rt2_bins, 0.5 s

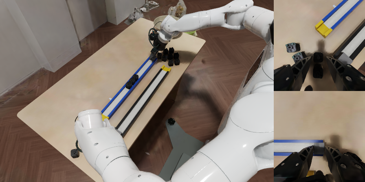R 571 -283 40, 37 3 -93, 7 -100 0, 33. L 451 328 40, 23 -20 -95, -65 -76 0, 42. Camera 117 498 799, 37 -50 -78, -80 -60 0

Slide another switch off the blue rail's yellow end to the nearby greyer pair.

0 128 128 128 128 128 128 199 142 84 143 128 129 96 103
